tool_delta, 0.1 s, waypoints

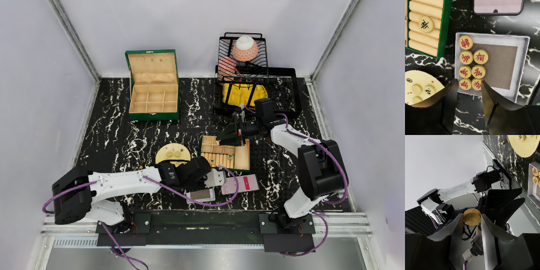R 54 764 426, -97 23 -3, 23 94 -26, 25. L -31 874 313, 45 83 33, 14 30 -94, 32. Camera 950, -1 86 51, 100 1 0

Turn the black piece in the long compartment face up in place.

R461457518524485495490 L538463458506544478540
